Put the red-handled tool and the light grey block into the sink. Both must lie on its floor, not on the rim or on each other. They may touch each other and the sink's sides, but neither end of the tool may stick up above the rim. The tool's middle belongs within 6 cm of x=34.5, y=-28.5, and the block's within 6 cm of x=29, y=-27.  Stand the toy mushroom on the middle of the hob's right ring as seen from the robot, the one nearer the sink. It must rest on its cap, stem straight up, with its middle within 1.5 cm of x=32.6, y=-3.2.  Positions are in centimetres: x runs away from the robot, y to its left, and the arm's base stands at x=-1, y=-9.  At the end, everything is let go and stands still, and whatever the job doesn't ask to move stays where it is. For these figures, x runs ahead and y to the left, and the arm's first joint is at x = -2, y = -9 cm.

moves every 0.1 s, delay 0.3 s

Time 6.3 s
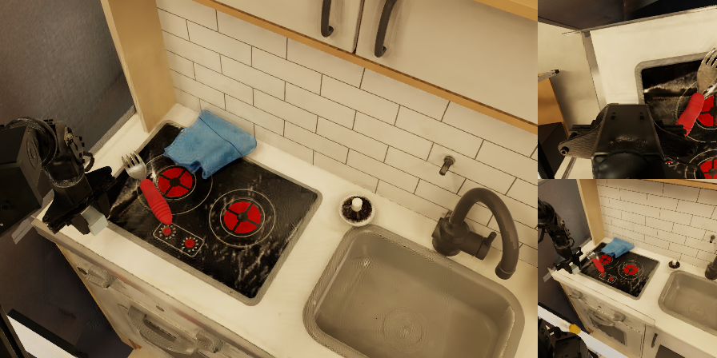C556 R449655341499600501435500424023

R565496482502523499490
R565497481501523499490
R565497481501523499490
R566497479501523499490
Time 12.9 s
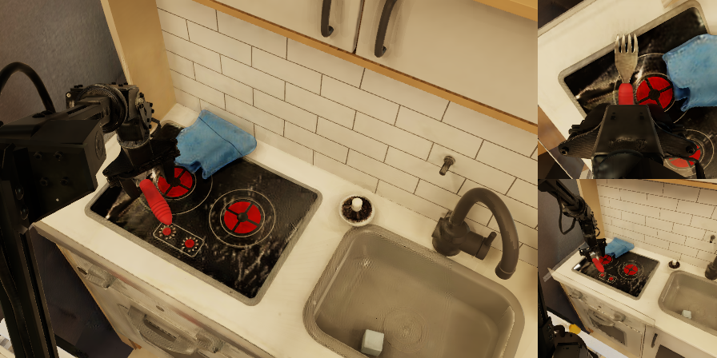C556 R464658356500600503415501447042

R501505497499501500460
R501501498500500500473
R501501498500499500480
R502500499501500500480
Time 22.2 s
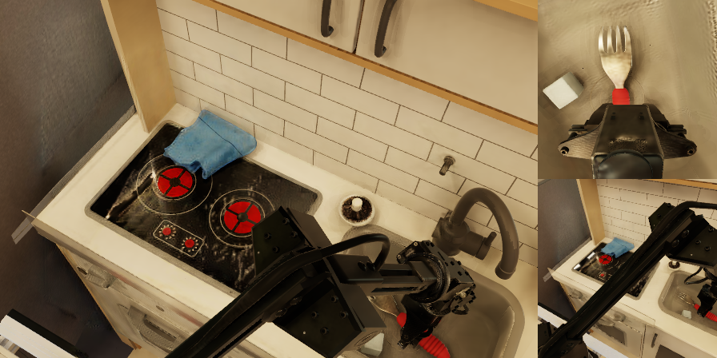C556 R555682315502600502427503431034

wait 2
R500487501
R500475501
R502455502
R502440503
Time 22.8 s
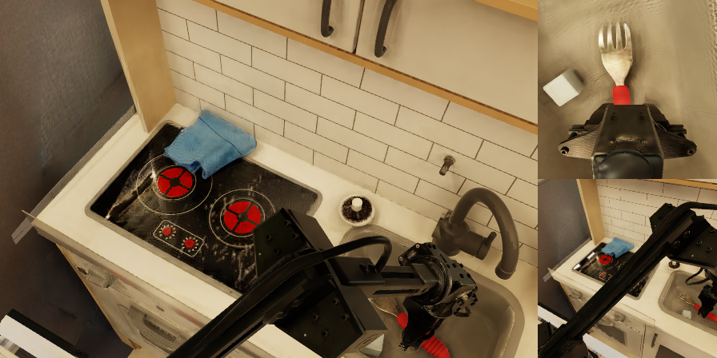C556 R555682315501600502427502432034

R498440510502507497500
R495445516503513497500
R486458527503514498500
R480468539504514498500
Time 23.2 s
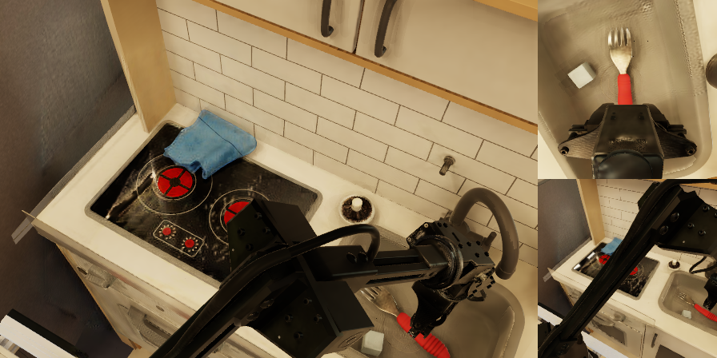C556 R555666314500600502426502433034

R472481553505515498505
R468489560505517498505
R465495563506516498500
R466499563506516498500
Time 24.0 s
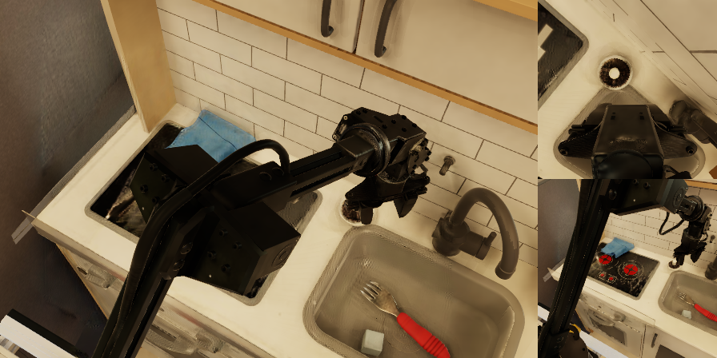C556 R538651344506599509402507479039

R499496506
R499496505
R499496505
R500495505
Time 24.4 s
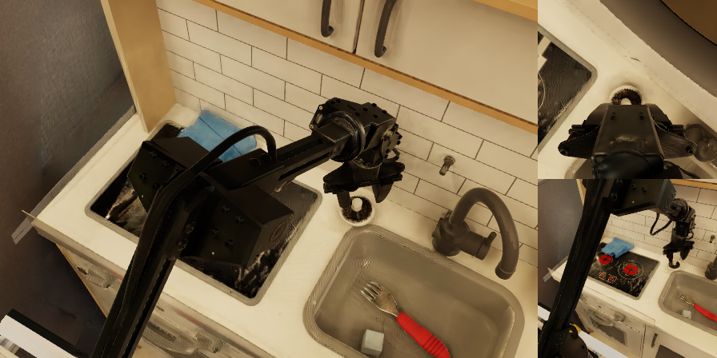C556 R534655350506599510402507483039

R500496503
R500498502
R500499502
hold
hold
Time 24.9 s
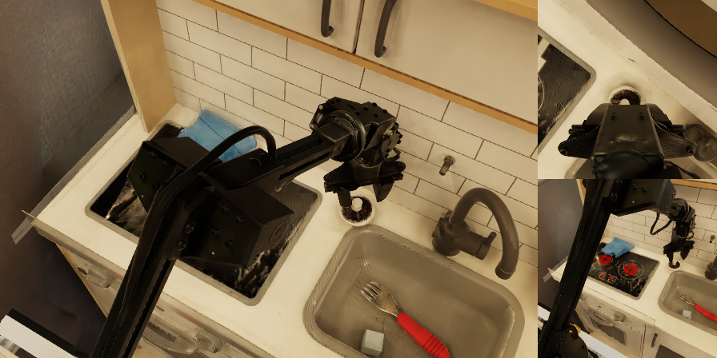C556 R534655351506599510402508484039

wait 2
R499510497
R499520495
R498523495
R497524494
R498515495498500502462
R498507496499500501462
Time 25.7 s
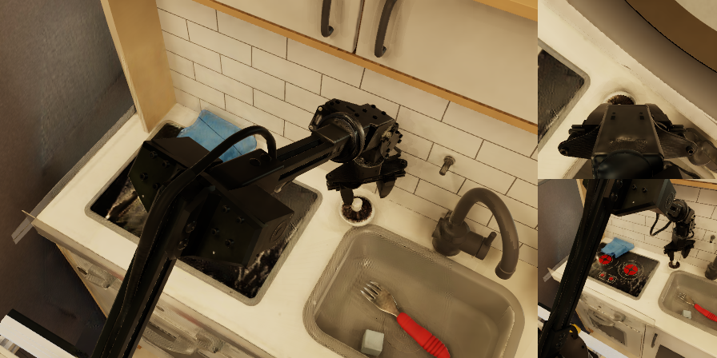C556 R535656352509599514402512484039

R499504496499501501476
R498504496499500502489
R499503496499500501489
R498503496499501501489
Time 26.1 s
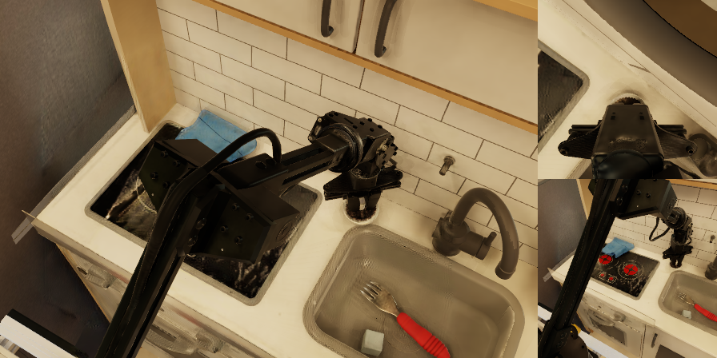C556 R535661352509599513402511484013

R498503497
R498502498
R499502498
R499502499
R499502498
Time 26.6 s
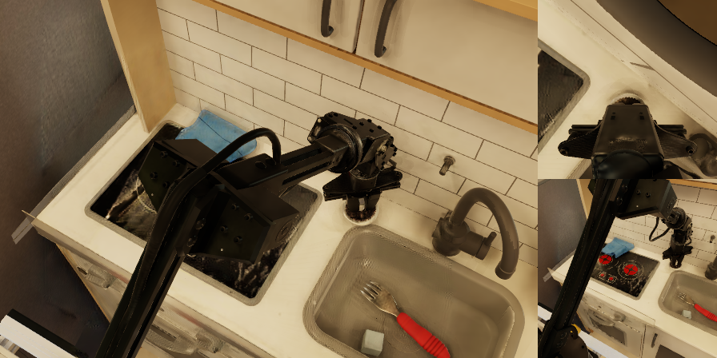C556 R535661352509599513402511484013

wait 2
R499490500
R499479500
R491470500
R483464502
R465472502
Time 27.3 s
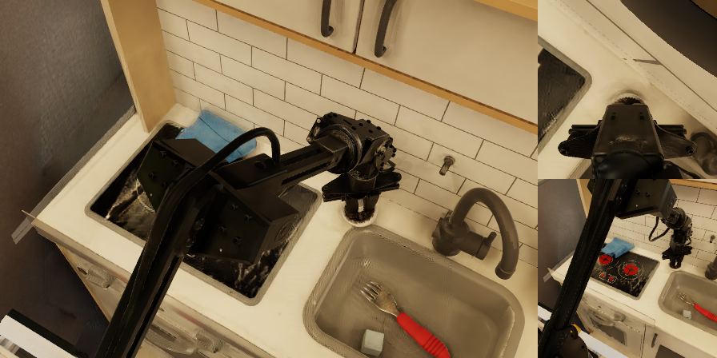C556 R534660351508599512402509484013

R447483503
R440491503501497498490
R441491504502496498490
R449497504502496497490
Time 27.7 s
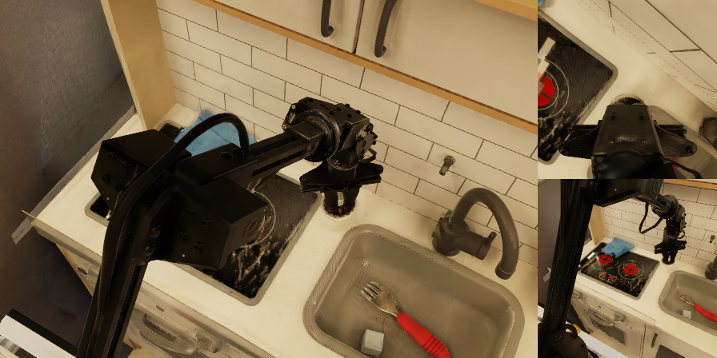C556 R524653349505599510401507487013

R456503503502496497490
R473512503501497498490
R488518504501497498490
R498515505502498498490
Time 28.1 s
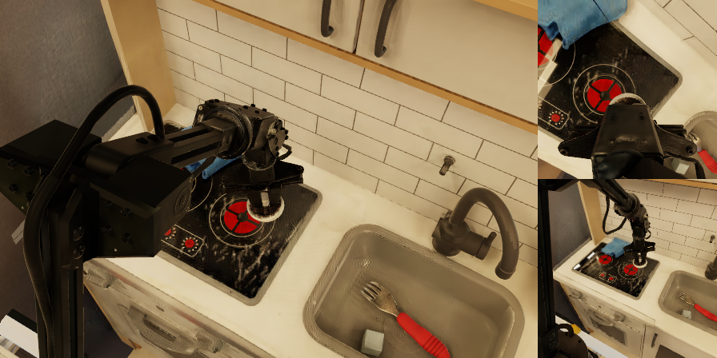C556 R501654348505599510401506487013

R501514502
R502505504
R502501504
R503501503
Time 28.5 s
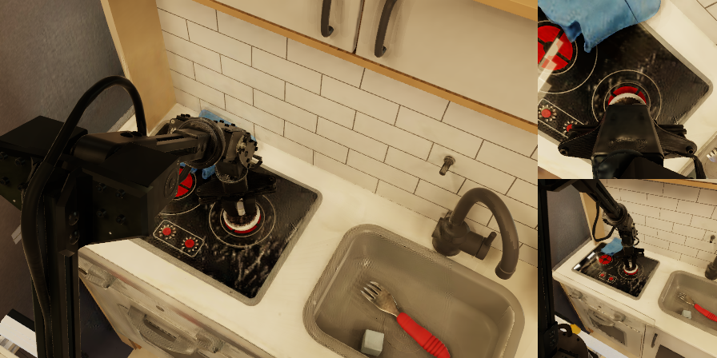C556 R495660349506599511401507485013

R503501503
R502501503
R502501503
R502501503
R502501501
hold
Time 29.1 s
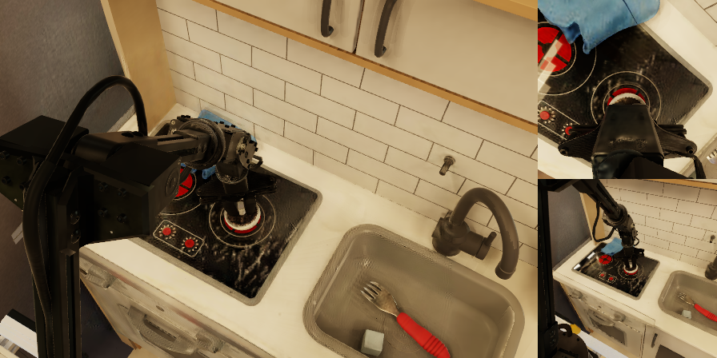C556 R495660349506599512401508485013

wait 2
R500500500500500500523
R500501500500500500523
R500499500500500500517
hold
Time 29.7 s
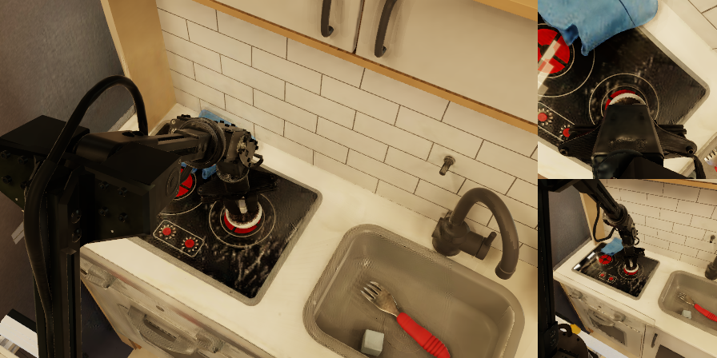C556 R496660350507599513402509485015

hold
hold
hold
R500486500500500500513
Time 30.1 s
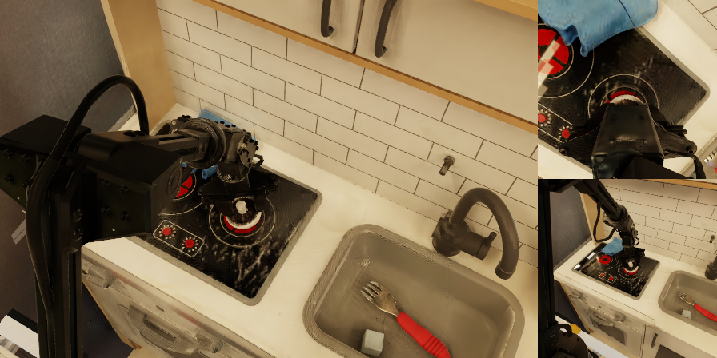C556 R496660350507599513402509485034

R499472500500500500513
R497462496501500500517
R495457494503500499511
R497471495502500499506
R499486500
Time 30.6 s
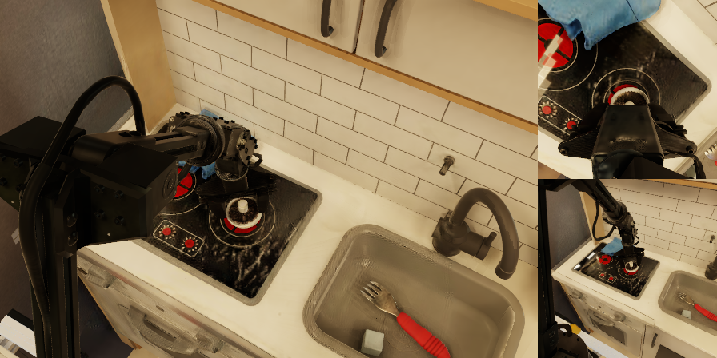C556 R495657348506599510402507484048

R499494501
R499495500
R499495501
R499495501
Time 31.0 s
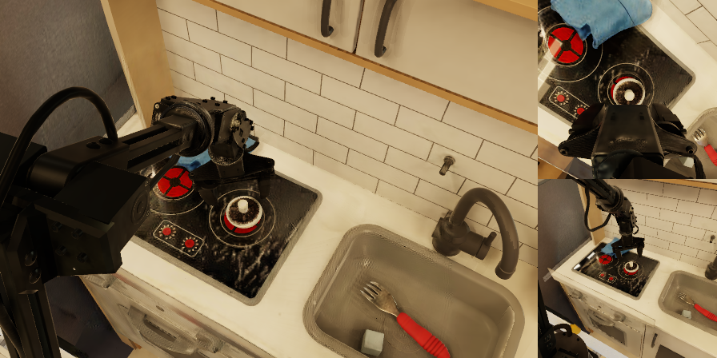C556 R494648347507599512402509485056

R499497500
R500498500
hold
hold
hold
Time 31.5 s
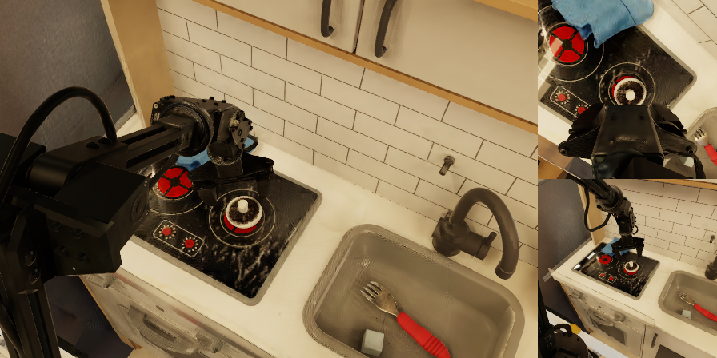C556 R494648347507599512402508485056

hold
hold
hold
hold
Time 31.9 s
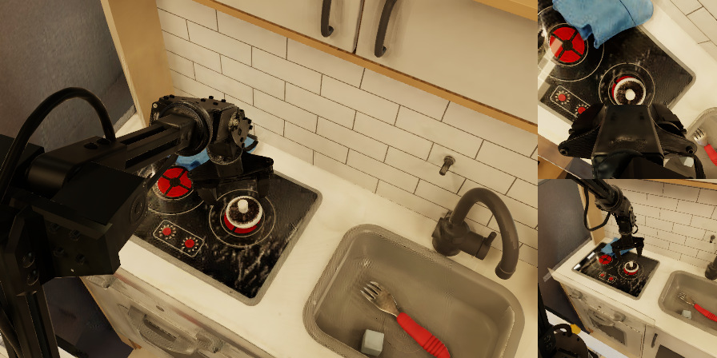C556 R494647347507599512402509485056

hold
hold
hold
hold
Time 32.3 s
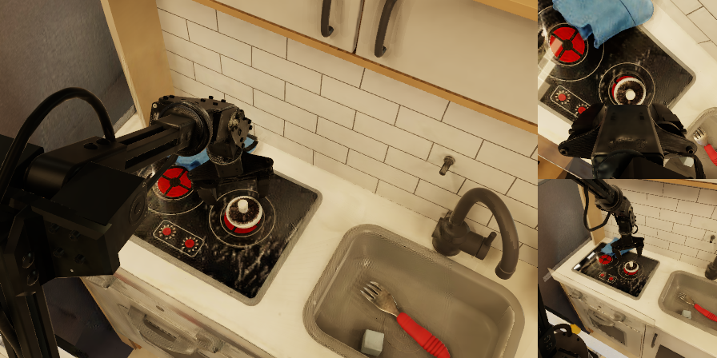C556 R494647347507599512402509485056

hold
hold
hold
hold
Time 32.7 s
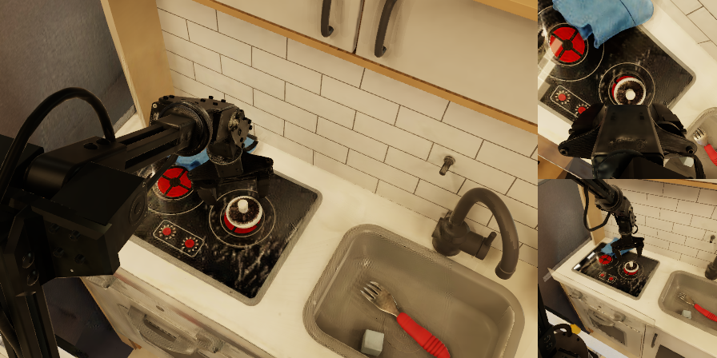C556 R494647347507599512402509485056

done
